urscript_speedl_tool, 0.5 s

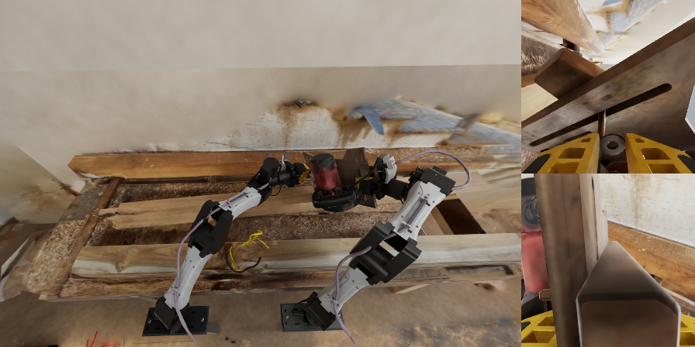R 350 567 440, -60 37 71, 78 9 62, 32. L 190 664 547, 94 6 33, 5 -100 5, 17. Camera 871, 0 78 63, 100 0 0

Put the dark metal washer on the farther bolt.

speedl(in_tool([0.000, 0.000, 0.000, 0.00, 0.00, -0.01]), a=5) # right
rq_move(255) # right
speedl(in_tool([0.000, 0.000, 0.000, 0.00, 0.00, 0.00]), a=5) # left
rq_move(255) # left
